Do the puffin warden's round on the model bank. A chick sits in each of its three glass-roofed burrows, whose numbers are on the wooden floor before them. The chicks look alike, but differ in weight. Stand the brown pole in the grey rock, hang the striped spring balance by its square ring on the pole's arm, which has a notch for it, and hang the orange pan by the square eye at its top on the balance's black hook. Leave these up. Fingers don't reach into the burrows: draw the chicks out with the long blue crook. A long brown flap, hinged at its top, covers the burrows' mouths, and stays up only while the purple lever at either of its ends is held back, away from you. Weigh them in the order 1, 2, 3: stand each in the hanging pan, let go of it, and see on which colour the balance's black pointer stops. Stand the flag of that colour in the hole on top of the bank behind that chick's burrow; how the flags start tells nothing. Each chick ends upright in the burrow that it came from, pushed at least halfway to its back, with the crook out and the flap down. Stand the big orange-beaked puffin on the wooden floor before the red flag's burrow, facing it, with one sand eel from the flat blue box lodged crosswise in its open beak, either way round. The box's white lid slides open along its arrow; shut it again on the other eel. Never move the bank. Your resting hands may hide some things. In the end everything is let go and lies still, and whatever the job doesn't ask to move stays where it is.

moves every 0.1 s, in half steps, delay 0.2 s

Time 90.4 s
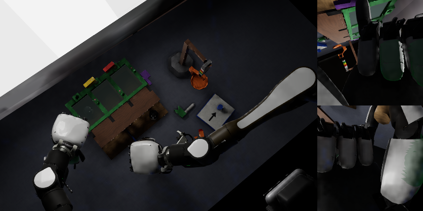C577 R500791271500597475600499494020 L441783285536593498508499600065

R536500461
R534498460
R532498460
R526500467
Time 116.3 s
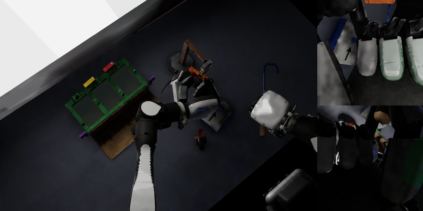C577 R583782302483597481568497427020 L534786333509582556599500483028

L506514508
L505512505
L502514502
L502514500
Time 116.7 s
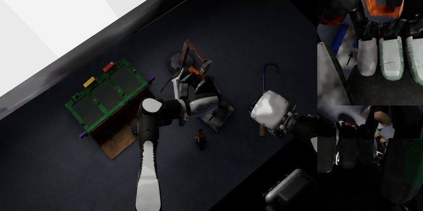C577 R583782302483597481568497427020 L534788335509582556599500483028

L500512500
L500508498
hold
hold
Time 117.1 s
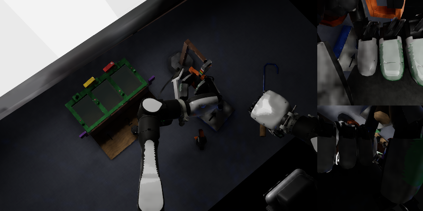C577 R583782302483597481568497427020 L534790335510582556599500483028

L500502498500500500520
L500502500500500500520
L500502500500500500517
L500502498500500500510
L500502500500500500507
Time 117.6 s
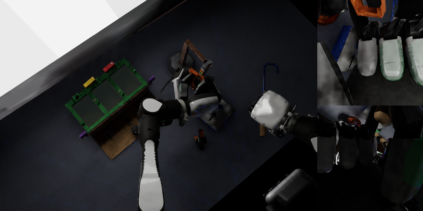C577 R583782302483597481568497427020 L534790335510582556599500483036

L498500500500500500506
L498500500500500500505
L500500500500500500505
hold
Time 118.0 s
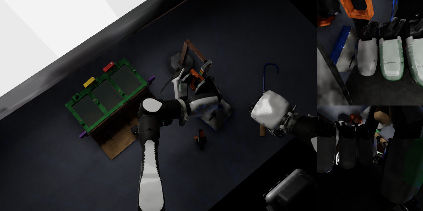C577 R583782302483597481568497427020 L535790335510582557599500483039

hold
hold
hold
hold
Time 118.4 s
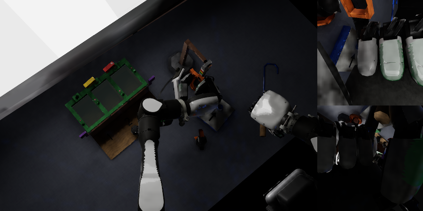C577 R583782302483597481568497427020 L535790335510582557599500483039

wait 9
L500512498
L500520498
L500522498
L502520498
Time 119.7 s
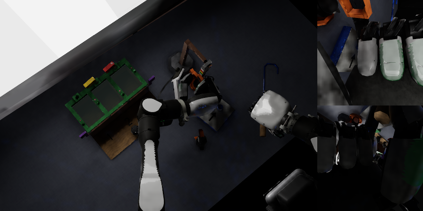C577 R583782302483597481568497427020 L534791336510581557599500483039

L504518499
L504520499
L504516499
L502516498
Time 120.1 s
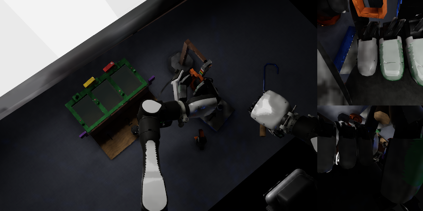C577 R583782302483597481568497427020 L534794335510582557599500483039

L502516498
L502512498
L502508498
hold
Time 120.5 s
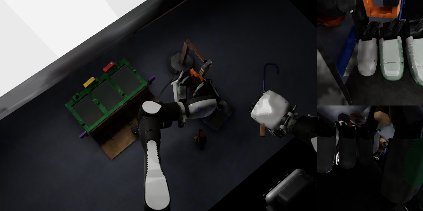C577 R583782302483597481568497427020 L534796335510582557599500483039

hold
hold
L502500500500500500460
L502500500500500500460
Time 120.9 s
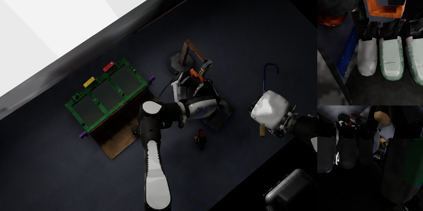C577 R583782302483597481568497427020 L534797335510582557599500483039

L502500500500500500472
L500500500500500500474
L502500500500500500474
L500500500500500500474
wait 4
L502486500500506500490
L502470500500512500490
L502456502500514500490
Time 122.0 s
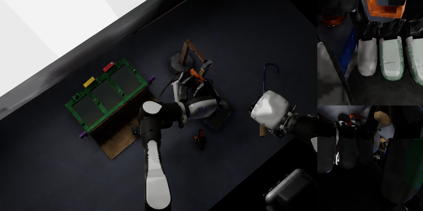C577 R583782302483597481568497427020 L535796335511582556598500482029

L500452508502514500490
L495460503502508500490
L492470498
L491474484
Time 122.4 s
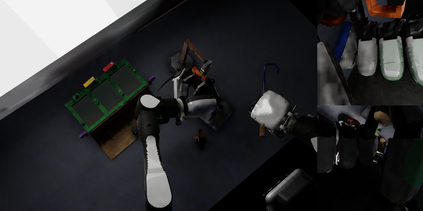C577 R583782302483597481568497427020 L535789335515582555596500473029

L483472474
L477476466
L474480463
L472488461502500500490
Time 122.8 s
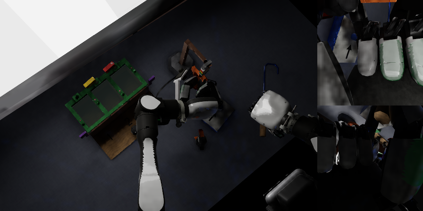C577 R583782302483597481568497427020 L536786330516582555596500471029

L474492459
L472494461500496500490
L470490460
L452476468503486497490
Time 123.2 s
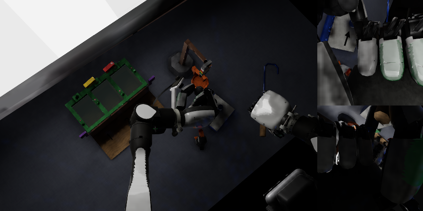C577 R583782302483597481568497427020 L533785323517582555596500471029

L433462479504476493490
L415472477503468495490
L409486469503466497490
L418498465500470498490
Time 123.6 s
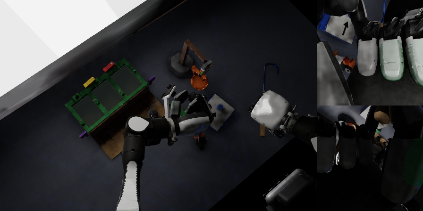C577 R583782302483597481568497427020 L525779319514580558598496483029

L423504460500472500490
L426508456500472500490
L423510452500470502490
L419508451498470502490
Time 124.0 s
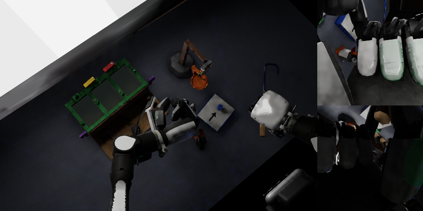C577 R583782302483597481568497427020 L512780313504579561600493502029

L418504453498468502490
L423500458498470502490
L428502457497472503490
L426502454497470503490
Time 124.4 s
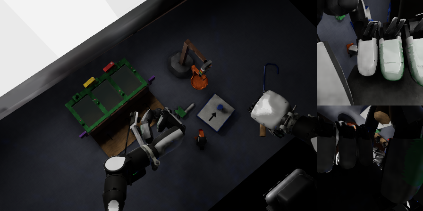C577 R583782302483597481568497427020 L499782305492580560597494522029

L428502455495472503490
L429506453495472503490
L429512453495470505490
L438514457495472503490
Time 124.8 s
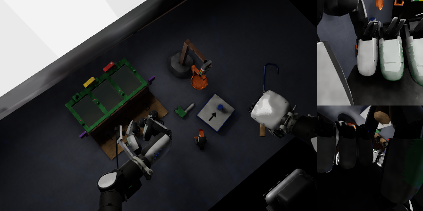C577 R583782302483597481568497427020 L487782298480580556592495539029

L444524457495474503490
L449530455493476503490
L456532457494478501490
L470522469496486501490
